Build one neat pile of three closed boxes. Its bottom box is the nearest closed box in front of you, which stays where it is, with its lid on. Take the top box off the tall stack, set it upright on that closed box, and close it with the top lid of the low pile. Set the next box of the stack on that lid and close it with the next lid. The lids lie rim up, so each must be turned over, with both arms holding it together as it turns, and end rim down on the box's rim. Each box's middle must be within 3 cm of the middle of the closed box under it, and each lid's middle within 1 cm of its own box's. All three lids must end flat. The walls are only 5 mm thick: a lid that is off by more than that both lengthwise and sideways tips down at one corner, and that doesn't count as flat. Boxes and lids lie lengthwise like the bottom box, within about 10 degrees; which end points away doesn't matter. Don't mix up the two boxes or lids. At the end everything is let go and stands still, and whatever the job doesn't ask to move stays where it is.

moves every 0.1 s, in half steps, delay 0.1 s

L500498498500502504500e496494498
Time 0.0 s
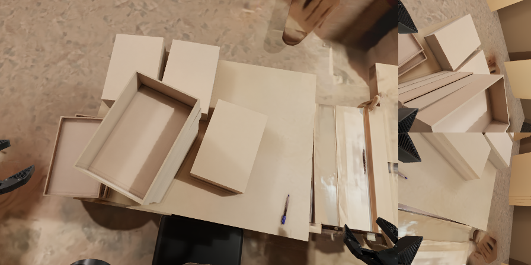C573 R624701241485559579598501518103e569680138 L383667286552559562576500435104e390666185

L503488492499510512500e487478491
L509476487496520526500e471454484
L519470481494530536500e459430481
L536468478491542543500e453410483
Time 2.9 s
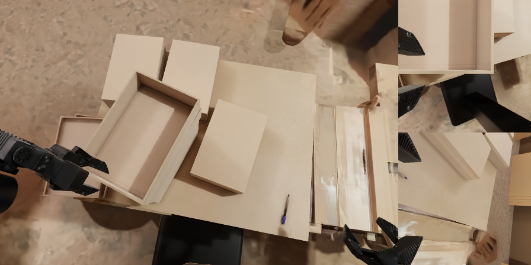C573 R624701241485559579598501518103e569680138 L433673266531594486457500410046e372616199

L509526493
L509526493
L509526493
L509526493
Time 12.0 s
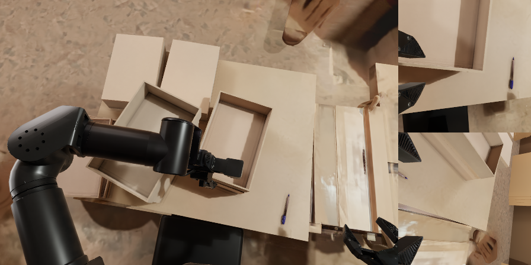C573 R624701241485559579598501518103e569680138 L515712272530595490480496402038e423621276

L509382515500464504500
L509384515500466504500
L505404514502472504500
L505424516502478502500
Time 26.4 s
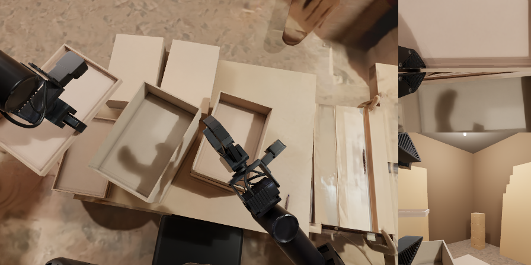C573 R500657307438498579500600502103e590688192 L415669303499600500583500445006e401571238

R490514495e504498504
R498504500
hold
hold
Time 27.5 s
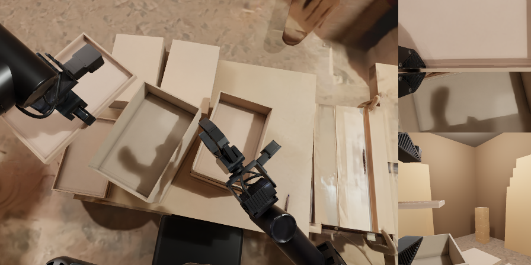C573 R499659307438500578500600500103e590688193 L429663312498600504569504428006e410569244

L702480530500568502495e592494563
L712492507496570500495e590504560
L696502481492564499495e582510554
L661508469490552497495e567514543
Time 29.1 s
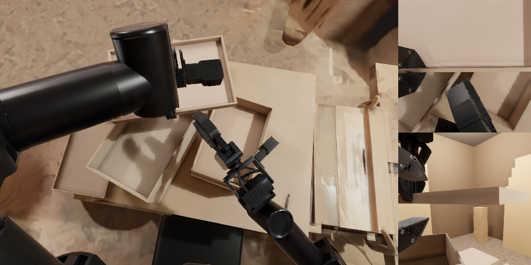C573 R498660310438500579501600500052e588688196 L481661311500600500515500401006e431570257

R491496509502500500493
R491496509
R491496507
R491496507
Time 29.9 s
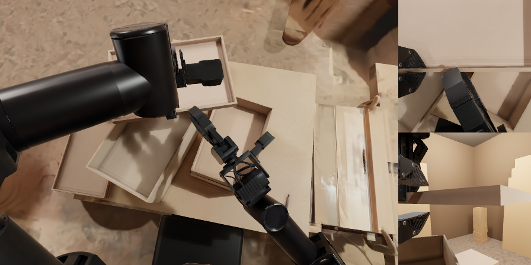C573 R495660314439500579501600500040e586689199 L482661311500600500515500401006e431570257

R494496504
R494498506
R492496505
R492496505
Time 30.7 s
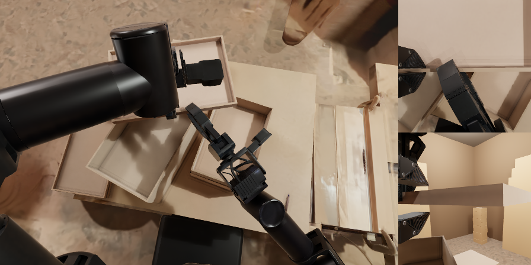C573 R494660316439500579501600500040e584689202 L482661311500600500515500401006e431570257

R496496502500500500460
R498496500500500500470
R498500500500500500481
R498500500500500500481
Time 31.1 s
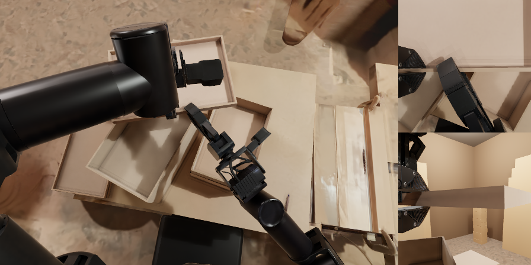C573 R493659317439500579501600500021e583689203 L481661311500600500515500401006e430570257

R498500500500500500481
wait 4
R494486504508500497490 L496490504506500496495
R489472509515500491490 L491480509513500491495
R481452515523500486490 L483462517523500484495
R475438520531500480490 L476452522531500480495
R471432520536498478490 L474446524534500478495
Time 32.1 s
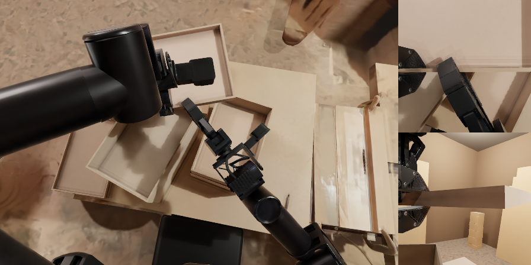C573 R490652320439494579511598515021e583687208 L479655315509598515516514402006e419570252

R471432518536498478490 L474446522534500478495
R471434516534498478490 L477448520534500478495
R471434514534498478490e510464559 L477448520534500476495
R473434512536500478490e512460559 L479448521534502476495
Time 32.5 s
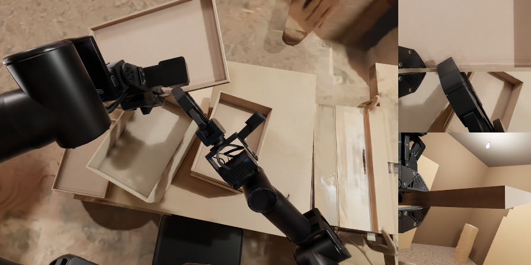C573 R485641323438486577523591535021e582683217 L474646319522591535519531407006e403575244

R473436510536500478490 L481450519534502476495
R473440508536498478490 L481452517534500476495
R473440508534498478490 L481452517534500476495
R474442506534498478490 L483454517534500476495
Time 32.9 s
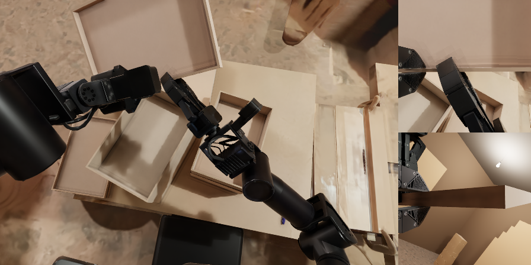C573 R480629325435478573537575555021e584676227 L471637323535576555524549416006e388587235

R474442504534498478490 L483454515536500476495
R474446502534500478490 L483456513536500476495
R474446502535500480490 L485456513534500476495
R476448500533498480490e511448541 L487458513534500476495
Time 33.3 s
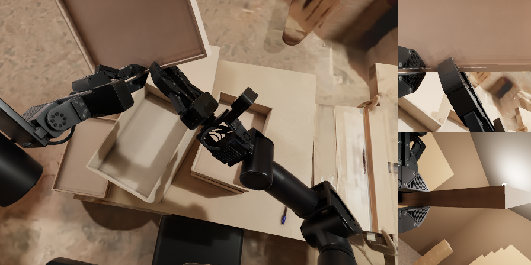C573 R476618327431471567547553571021e584669235 L467628326546554571533564430006e378607228

R476450498534498478490e513444539 L487458511534500476495
R476450494536498476490 L489460509534500476495
R476456494534498476490 L487464507532500476495
R476460492534498476490 L487468507532500476495
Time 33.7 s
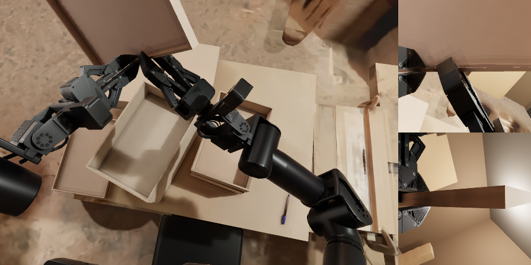C573 R472608327427467560553527580021e585660242 L464619329552528581543573447006e375629223

R476462492534500478490 L489468507532500476495
R476464492534500478490 L490470505532500476495
R477466490532498478490 L490472505532500476495
R479468490532498476490e506446523 L490472505532502476495
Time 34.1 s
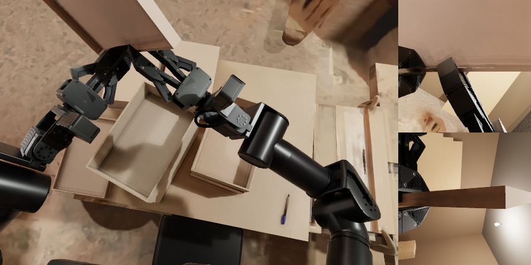C573 R468600326422465552556499583021e585652247 L462611331555499584555576465006e377645216

R479470489532498476490e507446521 L492474503532502478495
R481472487534498476490 L494472502532500478495
R483474487534498478490 L494474502530500478495
R483474487534498478490 L496474502532502478495
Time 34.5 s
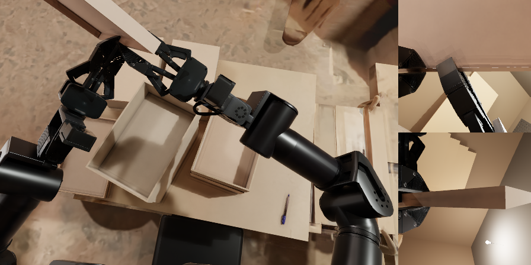C573 R464594324416467544553471579021e586643250 L460604331552471580567573483006e380653214

R485474487534500478490 L496474502532502478495
R487476485534500478490 L498472500532500478495
R487474485534500478490 L500470500532500478495
R489476485532500478490e505448508 L502472500532502478495
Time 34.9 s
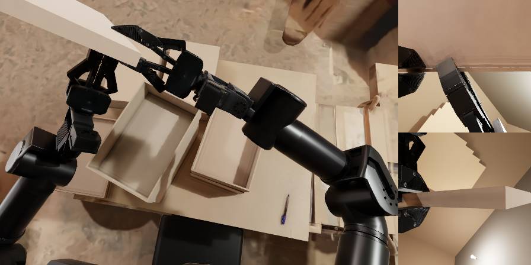C573 R461590322412471537547445569021e586635252 L459598331546445570577563499006e383657219

R491478483534498478490e506448506 L502470498534502478495
R493478481534498476490 L502470496534502478495
R493478481534500478490 L504470496534502478495
R495480482534500478490 L504470494534500476495
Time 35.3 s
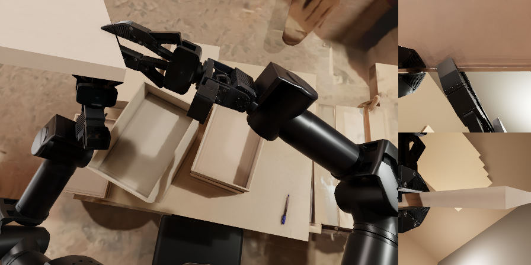C573 R460587320408478531536424553021e586626253 L458593330536424554586549512006e391665228

R497482482534498478490 L504472496532500476495
R497484484531498480490 L506474496529502480495
R499486486527500482490 L506478496525502482495
R499488486521500485490 L506482496521500485495
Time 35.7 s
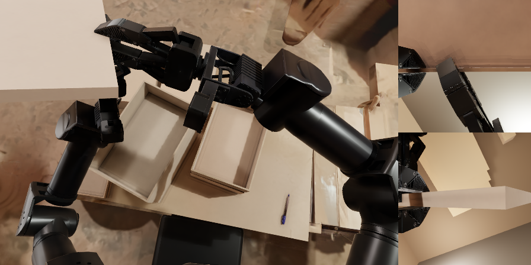C573 R459584317405485527524409535021e587620254 L458588329524410535592532521006e405672240

R501490486519498487490 L506484496519500487495
R501492488519498487490 L506486496519500487495
R501492488519498489490 L506486496517500489495
R501492488515500491490 L506488498515502491495
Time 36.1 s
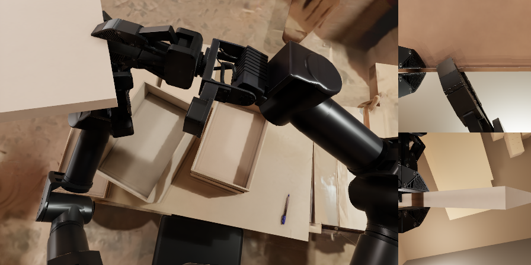C573 R459583316404490525515404521021e587615253 L458585327515404522595520525006e414673247

R501494488513500491490 L508490497513502491495
R501494488513498491490 L508490497513500491495
R501494488513498493490 L506492496513500493495
R501496490513498493490 L506492498511500493495
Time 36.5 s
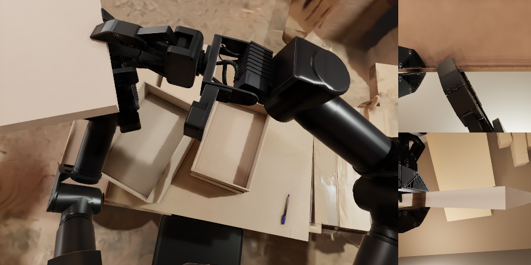C573 R459583315403494524509401512021e587612253 L459583326508401513596512526006e420672253

R501494488511498493490 L506492498510500495495
R503494490511498493490 L508492499508500495495
R503496490511498493490 L508494499508500495495
R501498490511500493490e506478494 L506494496509502493495
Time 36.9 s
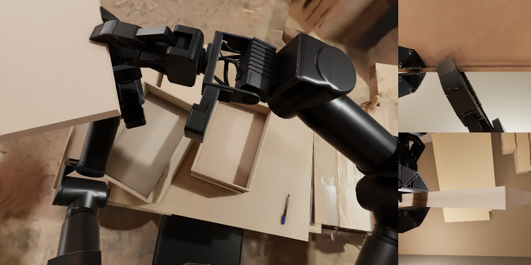C573 R460582314403497524504400505021e587610253 L459582326504400505596505527006e425670257

R501496490511500493490e506478494 L506494496510502495495
R501496488508498495490 L506494498508500497495
R503490492 L508490501502500498539
R500488494 L506490500500500500539
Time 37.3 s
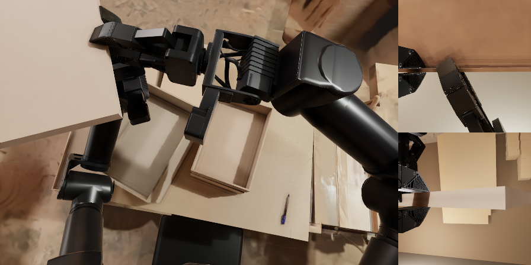C573 R460582313403499524500400499021e588607252 L459581325500400500596500526008e428667260

R500490494 L502492498500500500532
R502492498 L500496498500500500514
R502492498
R502492498
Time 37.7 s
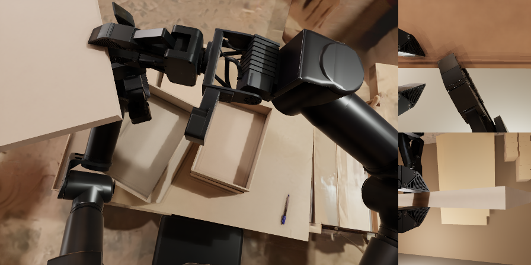C573 R459582312403500523500400499021e587607252 L460580325500400500596500526042e428667261

R502492498
R502492498
R502494498
R502496500
R500496498
hold
R500482498
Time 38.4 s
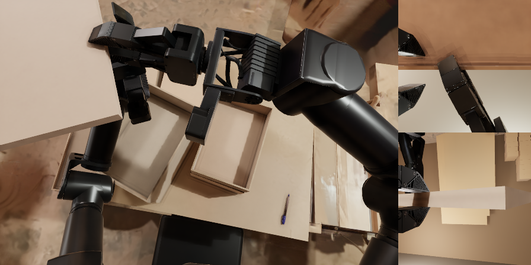C573 R460581312403500523500400499021e587606252 L460580325500400500596500526043e428667261

R500468500
R500450500
R498446500
R498464500
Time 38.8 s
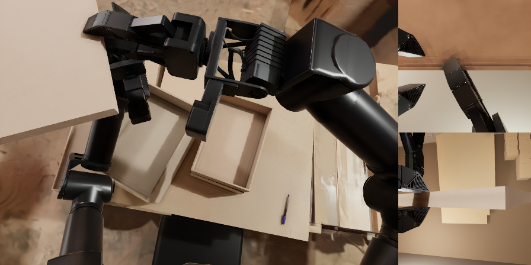C573 R460574312403500523500400499021e586604252 L460580325500400500596500526043e428667261

R498486500
hold
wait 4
L500500500500500504500e494498500
L502500502497498514500e476496494
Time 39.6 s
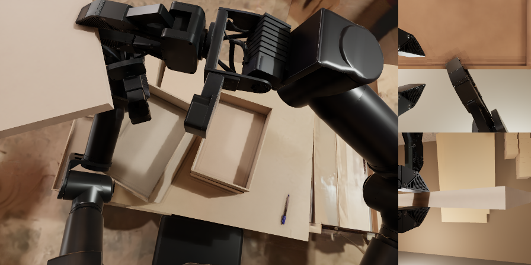C573 R460571312403500523500400499021e585602252 L460580325501400500596501526043e427667260

L502504504496494528500e451492487
L506510506493490542500e427486479
L508518507490490553500e410478468
L512530505486488563500e397468459
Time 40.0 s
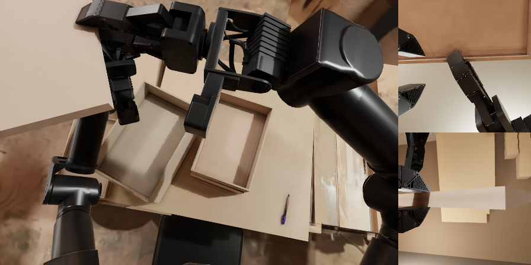C573 R460571312403500523500400499021e585602252 L462581326523403505593523530043e417665257

L516544503483488571500e391456450
L518560501483488575500e391442446
L514574497482490579500e398428443
L513586493479490579500e408420441
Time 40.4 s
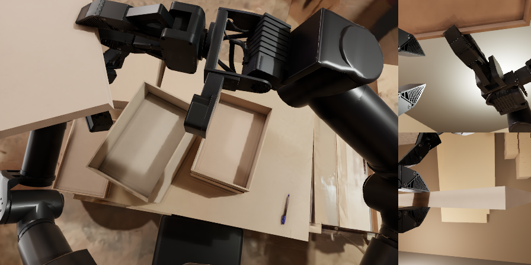C573 R460571312403500523500400499021e585602252 L466591327566427519567568530043e397656248

L505592488479490577500e420416440
L499596484479492571500e436414445
L489588481482494563500e451418455
L487578479484496553500e464428463
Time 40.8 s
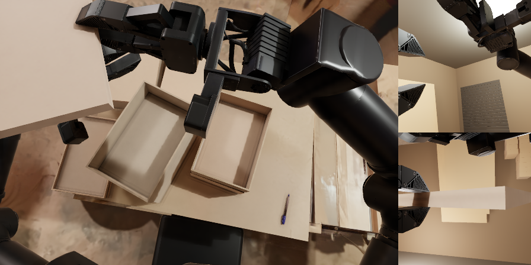C573 R460571312403500523500400499021e585602252 L467609325591473531522596520043e382640237

L487556483487498539500e478444472
L491534487492500524500e487464485
L496514494497500510500e494486494
hold
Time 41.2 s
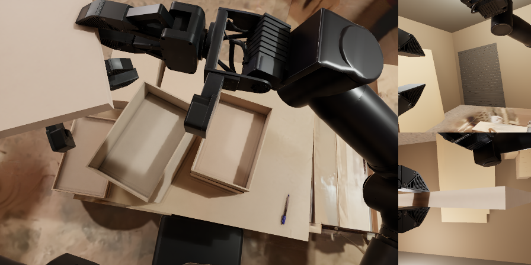C573 R460571312403500523500400499021e585602252 L465619322594497534498599513043e378630232

hold
hold
hold
L498508500496498504500e496492496
L496538498485496513500e491474485
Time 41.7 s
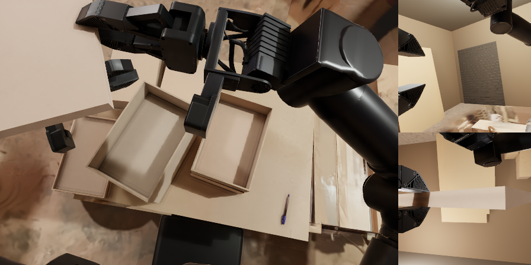C573 R460571312403500523500400499021e585602252 L465620322594498534497599512043e377629231

L491584491468492528500e486448475
L481628481451490541500e486422465
L463654461438486550500e491404461
L447684432424484553500e500384464
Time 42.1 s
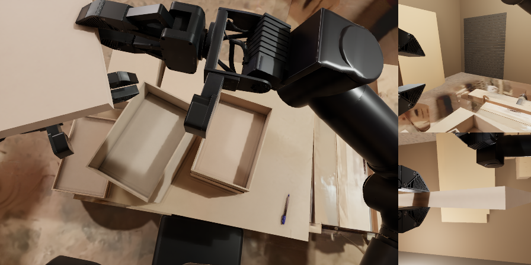C573 R460571312403500523500400499021e585602252 L462637320589527536477596485043e376618227

L425700397414484558500e516370471
L407688365408482560500e531370482
L399656341408480558500e543376491
L399616331414480552500e552388498
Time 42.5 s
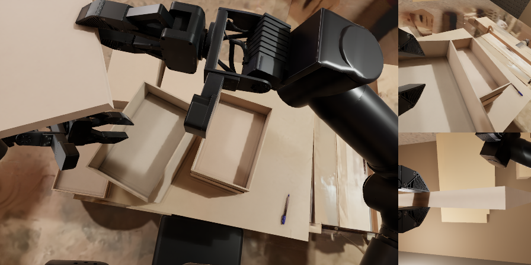C573 R460571312403500523500400499021e585602252 L448673299566574514452556432043e379595222

L411576341425482543500e554406504
L431544371442484532500e545432509
L458520419464490522500e532458506
L482506465485496509500e514482503
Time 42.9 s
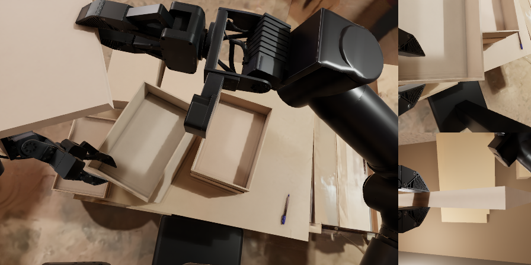C573 R460571312403500523500400499021e585602252 L432687271544588482454505412043e388578222

L497502492
hold
hold
hold
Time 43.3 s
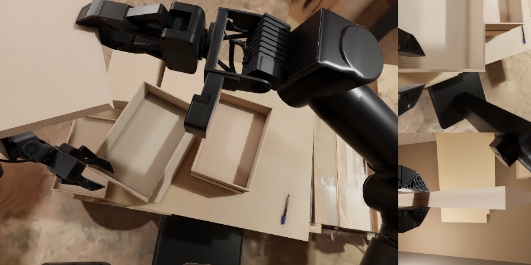C573 R460571312403500523500400499021e586602252 L431687268542588479455500411043e389576222

hold
R510508507500502500490e508502499
R534528528502508500490e525508492
R572556557506516498490e551516482
R613588578506524496490e572526469
R646618586504528496490e591532456
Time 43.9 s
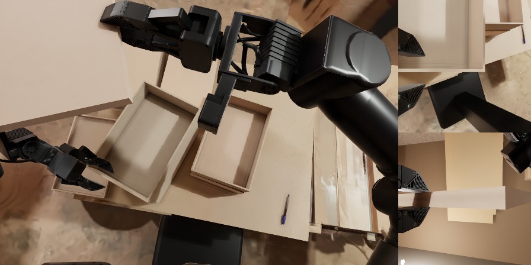C573 R472580321405499532499400494021e594605248 L431687268542588479455500411043e389576222

R673644578504530494490e600538441
R694668562502530494490e603542425
R704682534498526494490e602544411
R704690502494524496490e595544398
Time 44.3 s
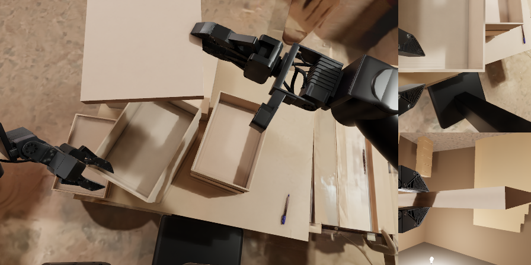C573 R504606333412500548495401491021e611611237 L431687268542588479455500411043e389576222

R697688470492524499490e586544388
R679678440488520501490e572540383
R654660420488516503490e556534386
R626632413490514505490e541528395
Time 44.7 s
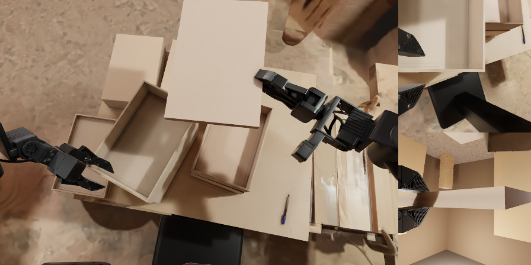C573 R545644325421503562494400496021e627619213 L431687268542588479455500411043e389576222

R596606414489512507490e528522408
R565576428491508507490e519514431
R535544454494504506490e509508459
R511518479e503504484
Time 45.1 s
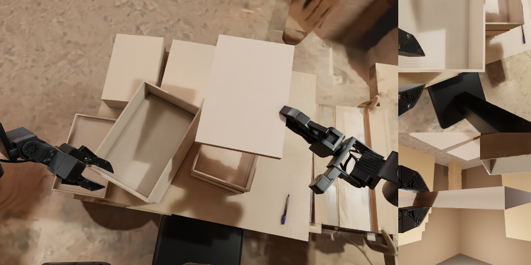C573 R559659312425503566497400502021e632623200 L431687268542588479455500411043e389576222

R501502492
R496500496
hold
hold
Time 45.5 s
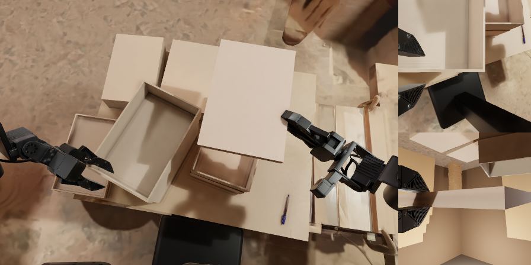C573 R560661310425504566498400503021e633623198 L431687268542588479455500411043e389576222

R504516502e500504504
R513562509500508504490e495516516
R521624511496514504490e492536530
R521680493494514504490e485554537
R514708467494514504490e479572539
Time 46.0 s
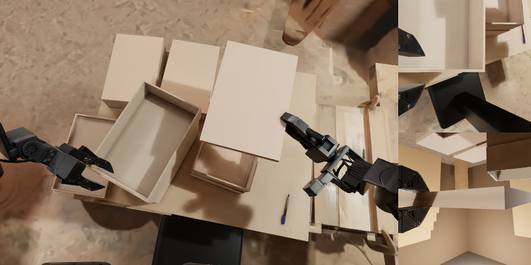C573 R564675313430500571501400501021e631628201 L431687268542588479455500411043e389576222

R504712438496510502490e476580530
R490692415e475580520
R484650415498500500490e475568510
R484594437e484546503
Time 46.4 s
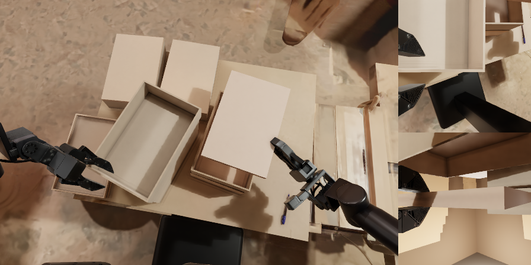C573 R565710302434499575502400500021e627641207 L431687268542588479455500411043e389576222

R490544469e492522499
R495512492
R498500500
hold
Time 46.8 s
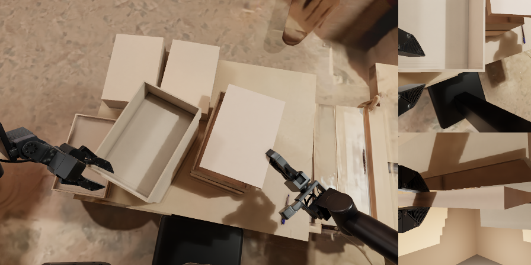C573 R564719296434500575502400501021e626646207 L431687268542588479455500411043e389576222

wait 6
R496506496
R493510491
R493512489
R495510490502500498490
R493510489
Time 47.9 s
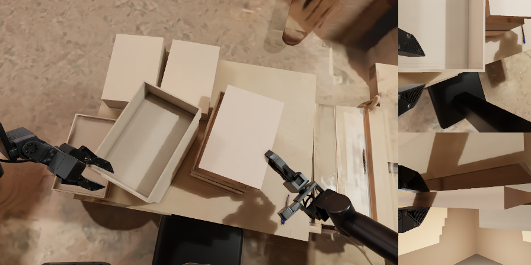C573 R563720295434499575502400500021e625647207 L431687268542588479455500411043e389576222

R493512489
R493510489
R495510492
R497510492
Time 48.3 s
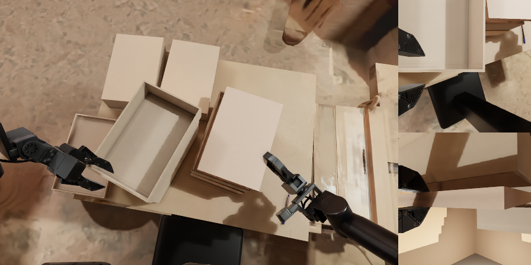C573 R562722294434499575501400499021e625648207 L431687268542588479455500411043e389576222

R495510492
R496510494
R496510494
R498510494
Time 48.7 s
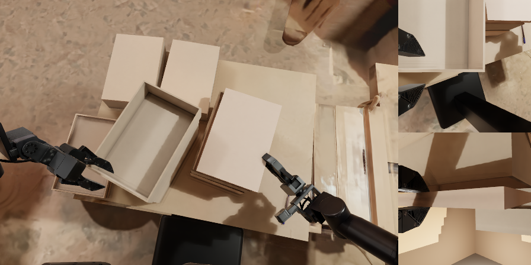C573 R561723293434499575501400499021e624649207 L431687268542588479455500411043e389576222

R500512496
R500512496
R500510496
R500510496
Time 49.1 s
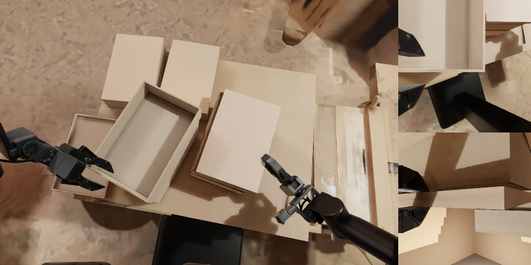C573 R561724293434499575501400499021e624650208 L431687268542588479455500411043e389576222

R500510498
R500512498
R500512498
R500510498
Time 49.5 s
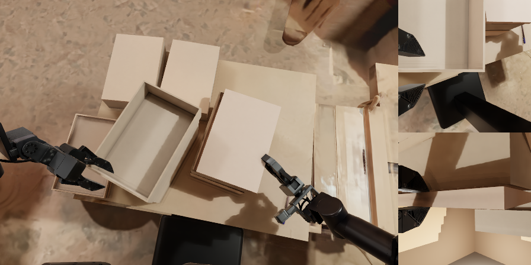C573 R561725293434497575502400498021e623650208 L431687268542588479455500411043e389576222

R498510498
R498510498
R498510498
R498510496
R498510496
R498510498
R500514496496500496490
R502516494494500496490
R502518494494500496490
